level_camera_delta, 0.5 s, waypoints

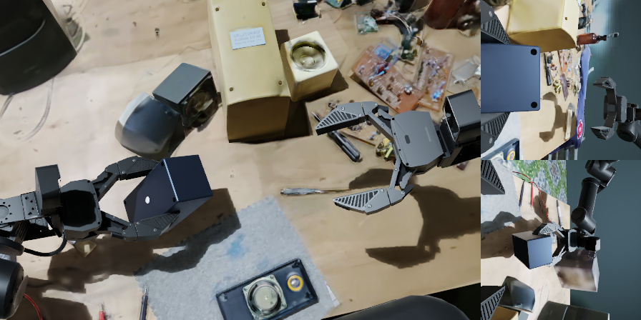R 111 605 212, -94 31 -15, -16 -1 99, 108. L -117 686 200, 89 33 32, 35 -1 -94, 80. Camera 813, 0 94 35, 100 0 0

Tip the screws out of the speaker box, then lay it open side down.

R500501500500500500499 L530498509491501527460
